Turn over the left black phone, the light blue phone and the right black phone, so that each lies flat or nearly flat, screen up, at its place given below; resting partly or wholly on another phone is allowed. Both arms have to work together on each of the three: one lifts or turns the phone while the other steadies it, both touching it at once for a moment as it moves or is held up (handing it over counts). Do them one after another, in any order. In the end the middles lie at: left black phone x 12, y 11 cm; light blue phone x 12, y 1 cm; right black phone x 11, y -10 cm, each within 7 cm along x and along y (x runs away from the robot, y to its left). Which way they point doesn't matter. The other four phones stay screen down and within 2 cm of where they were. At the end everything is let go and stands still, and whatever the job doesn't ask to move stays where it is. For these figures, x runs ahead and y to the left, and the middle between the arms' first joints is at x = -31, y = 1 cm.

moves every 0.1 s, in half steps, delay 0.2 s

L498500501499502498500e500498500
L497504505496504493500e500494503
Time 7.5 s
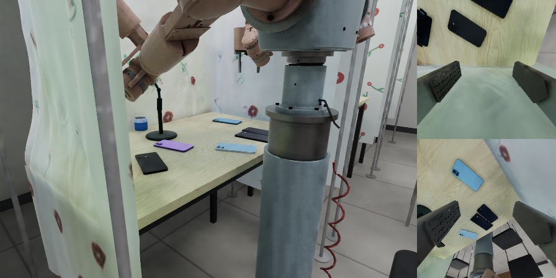C518 R548517560501600495599499514082e542485518 L424532398497600502576503435082e465502418

L493506514492508488500e498486504
L490508522490512485500e498480507
L488510529489518481500e497476508
L489510536489522481500e494470508
L490512540489522481500e495470510
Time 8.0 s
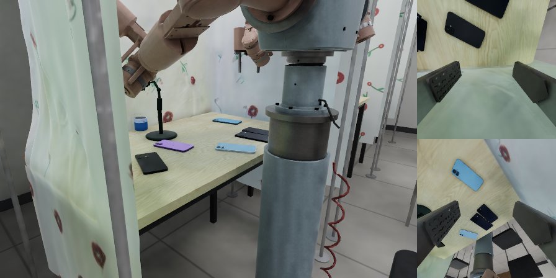C518 R548517560501600495599499514082e542485518 L422533402505600496570493429082e464499419

L493512543489524481500e497470508
L496512541491524484500e497472508
L500510537492522488500e500476506
L502510530494516490500e500482506
L505508517496510493500e500490503
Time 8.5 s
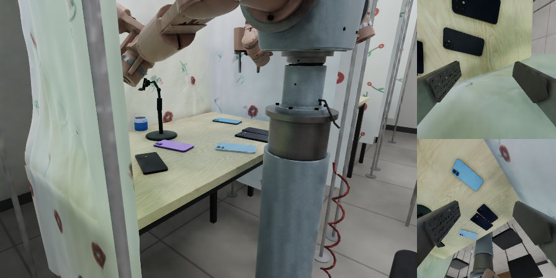C518 R548517560501600495599499514082e542485518 L419536413518597483550476417082e463491421

L502504506e500498500
hold
L503502497
L503504497
L503504497
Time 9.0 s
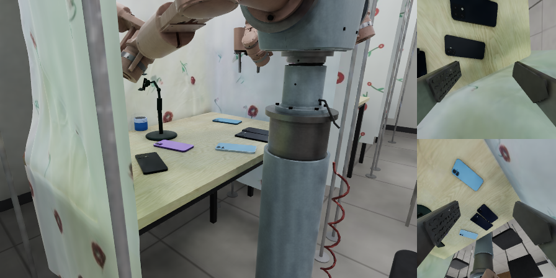C518 R548517560501600495599499514082e542485518 L419536416520596481546473415082e462489421

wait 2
L504502502500500497500e500500500
L514508509501504492500e498494501
L527516519503510482500e497490500
L543522528506514471500e493484501
L558522539510520462500e490478498
L572518549513524457500e489476499
L583510555516528454500e487474498
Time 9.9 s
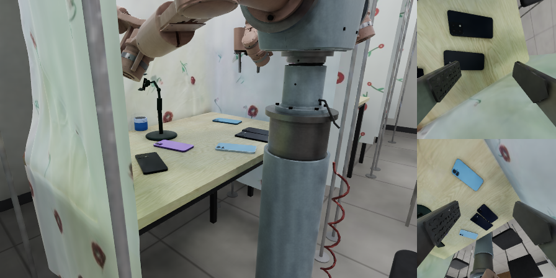C518 R548517560501600495599499514082e542485518 L428541422537591482532469410082e461486421

L592498560520534453500e487474498
L601486561523538451500e487474498
L604472561526540451500e486474496
L604458558530542455500e486474496
L600446553533542458500e489476496
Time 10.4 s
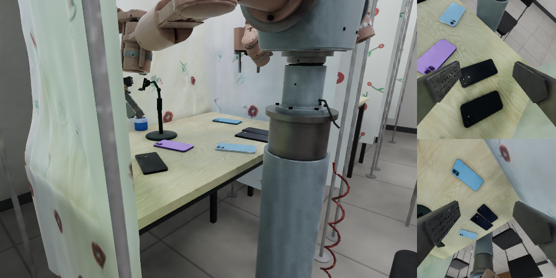C518 R548517560501600495599499514082e542485518 L450541435565574481495479402082e458480421

L595438547532540461500e485478495
L585432537532538464500e485480495
L575432528532536470500e488484495
L561436521531530475500e492486497
L547446514525524480500e493488498
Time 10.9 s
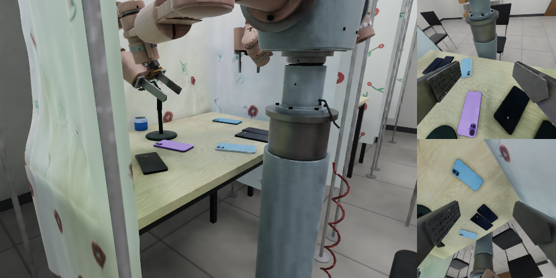C518 R548517560501600495599499514082e542485518 L474526448579554472458515410082e455475419

L531462508516518488500e489492496
L514478501509510492500e493498498
L504490502503504497500e498504501
hold
hold
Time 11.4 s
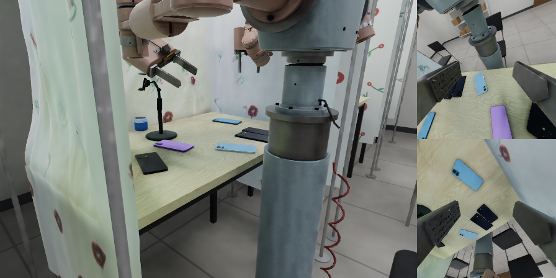C518 R548517560501600495599499514082e542485518 L484515450581549468447536423082e453472419

hold
hold
L501506502498500501500e500500500
L507522508495498510500e500504500
L513542515490496519500e500508500
L520562523487492527500e503512500
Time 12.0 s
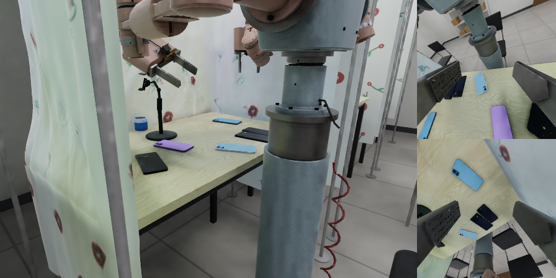C518 R548517560501600495599499514082e542485518 L485516451580551468447534422082e453472419

L528578529487490530500e503514500
L532592530488490535500e510514505
L538602531489488539500e508518503
L546604531493486538500e503522500
L555602529496486535500e506524500
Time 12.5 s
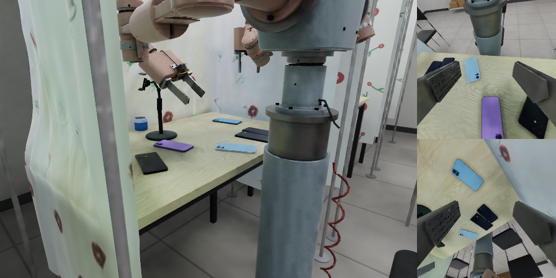C518 R548517560501600495599499514082e542485518 L492537459565569468450507414082e453476419

L563596527501486531500e507524502
L574588523504486526500e506522500
L582578518507486520500e506522500
L587564511509488513500e504522499
L586550504509490508500e504520499
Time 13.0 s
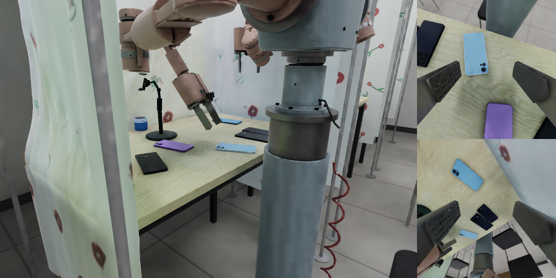C518 R548517560501600495599499514082e542485518 L509561467548585477465495407082e454481419

L584536498508490503500e504518499
L573526495507492499500e503514497
L557516492505496496500e502510499
L532508494e502506499
L513504497e500504500
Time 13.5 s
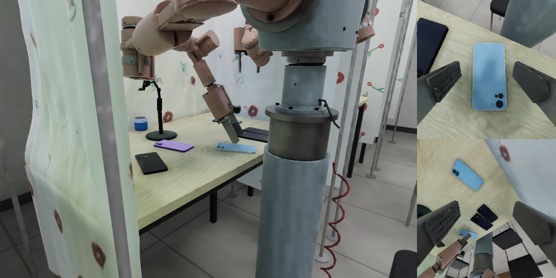C518 R548517560501600495599499514082e542485518 L528569467547587486473500404082e455485418

hold
hold
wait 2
L500506497
L500514494
L502518493
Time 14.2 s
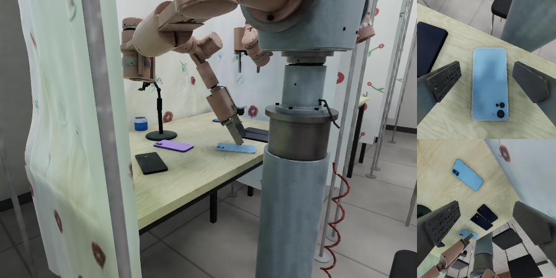C518 R548517560501600495599499514082e542485518 L530570467548587487473500404082e456486418

L502518493
L502518493
L502512496
L500512497
L500516500
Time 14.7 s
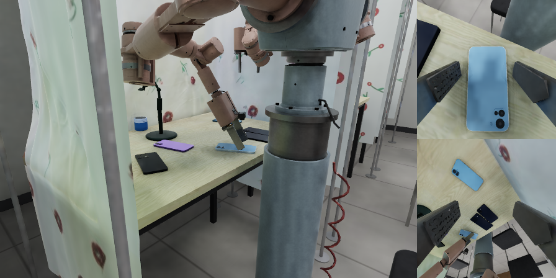C518 R548517560501600495599499514082e542485518 L531575465548587487473500404082e456488418

L500516500
L502512499
L500508500
L500506500
L500504500
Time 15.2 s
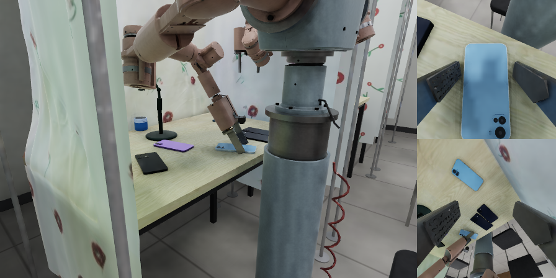C518 R548517560501600495599499514082e542485518 L531578464548587486473500404082e456490417

L500500500
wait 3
L498500501500500500460
L498500501500500500460
L500500500500500500460
L500500500500500500460
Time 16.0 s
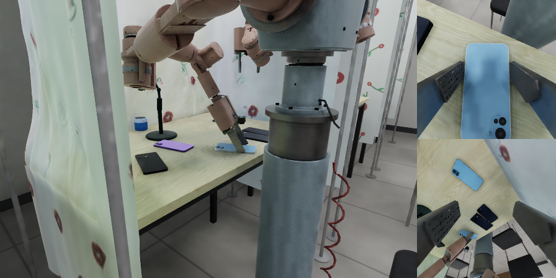C518 R548517560501600495599499514082e542485518 L531578464548586486473499404069e456490417

L500454500500500500460
L500408500
L479388510502486496490
L461390519502470490490
L448392522502464487490
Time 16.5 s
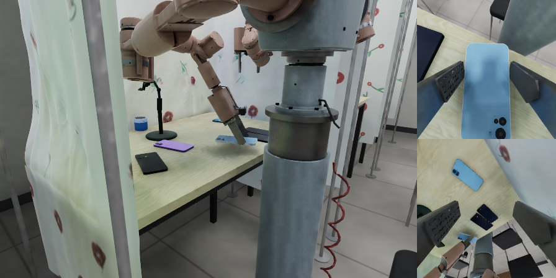C518 R548517560501600495599499514082e542485518 L531564464550586487477499403069e451483415

L448390522502464487490
L448390522502466487490
L449390521502466487490
L470436511502480493490
L488480505
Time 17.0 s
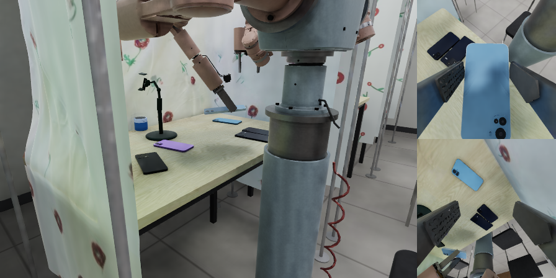C518 R548517560501600495599499514082e542485518 L518537470560579506510500401069e436473405

hold
hold
hold
hold
L504496502499498498490e500502500
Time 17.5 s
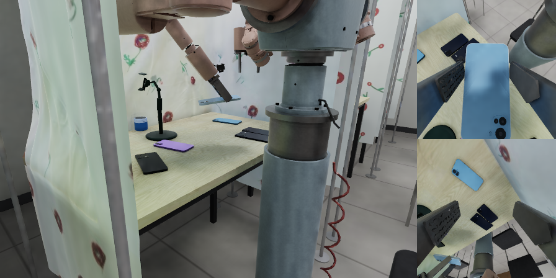C518 R548517560501600495599499514082e542485518 L516534470560579509513501401069e433470401

L512488505499494493490e500510500
L523478511499490487490e497524497
L533466519497484481490e499538496
L539454527496478474490e500548494
L540442531494474468490e501558492
L536428535491470463490e504568489
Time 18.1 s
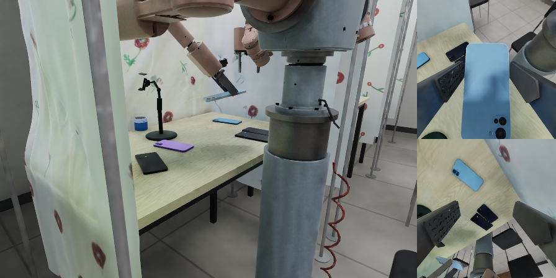C518 R548517560501600495599499514082e542485518 L521528474568572514523497403069e433476401

L529418539492468457490e505576485
L516410542488464452490e510584481
L499404544482462446490e514588477
L479402545481462442490e519592473
L454406545479460439490e523594466
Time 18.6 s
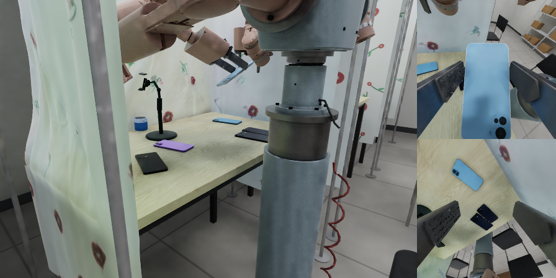C518 R548517560501600495599499514082e542485518 L527508484583546531546473415069e434494397

L432412541477460435490e528594462
L410422537476462433490e534592460
L390436532475464432490e539588460
L374454526475464432490e542582457
L361474518475466432490e546578455
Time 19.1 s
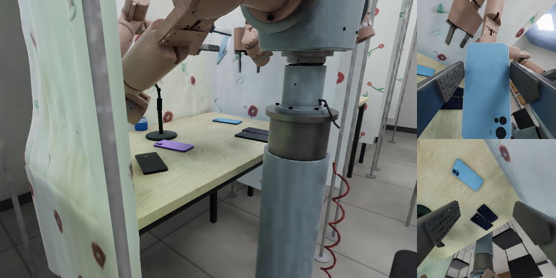C518 R548517560501600495599499514082e542485518 L511485494583506556543430444069e441517388

L356490509476470436490e547570456
L360506501477472438490e547560459
L366518493481474442490e545554458
L378528488485478449490e542546463
L393532484486482457490e537536470
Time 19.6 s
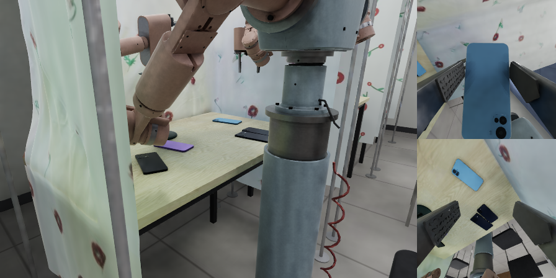C518 R548517560501600495599499514082e542485518 L473481497555477580500404472069e453535377

L415530482490486464490e530528474
L439524485493488474490e524520479
L464516492495494486490e514512488
L486506496e505504496
hold
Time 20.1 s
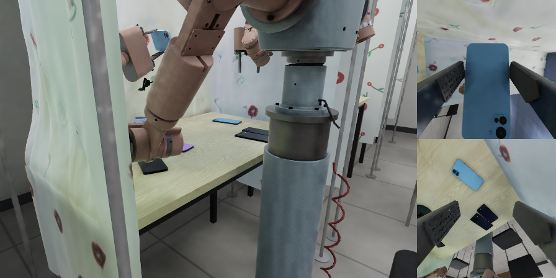C518 R548517560501600495599499514082e542485518 L453488493537471588476405479069e460543371

hold
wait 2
R498500501e500500500
R492500507503498503500e500502500
R485502513505498503500e502506499
R476504518510496505500e502510499
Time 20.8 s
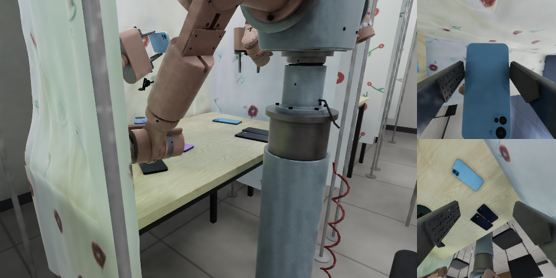C518 R547517560501600496599500514082e542486518 L453488493537471588475405479069e460543370

R466504522511494506500e503514497
R459504526514494509500e504514499
R450502528513492512500e504516499
R442500527515492514500e504518499
R433498524516490515500e506522498
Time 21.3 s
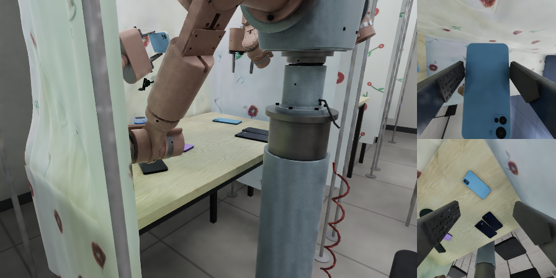C518 R537517566492600506598506518082e543489517 L453488493537471588475405479069e460543370

R424498519516490518500e505524496
R416494513514488522500e507524496
R409490505514486525500e507526496
R404488496511486528500e507528496
R399486482508486527500e509528495
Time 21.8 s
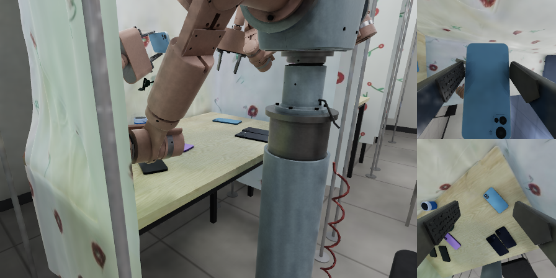C518 R517516571473595518593521528082e544494517 L453488493537471588475405479069e460543370

R397482471507484529500e509528495
R398478456502482530500e509528495
R400476441498482531500e510528496
R406474429494480532500e512528495
R412474418489480530500e512528495
